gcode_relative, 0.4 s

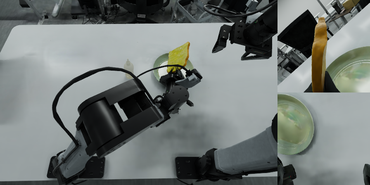R 354 -294 220, 18 5 -98, -24 -97 -9, 98. L 372 -147 110, 98 -22 -2, -18 -76 -63, 4. Camera 59 5 568, 40 0 -92, 1 -100 0

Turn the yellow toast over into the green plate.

T1 G91 G1 X-0.5 Y0.1 Z-0.1 A0.0 B0.0 C0.0 S98.2
T2 G91 G1 X0.1 Y-0.3 Z-6.8 A41.1 B-4.8 C-3.4 S0.0
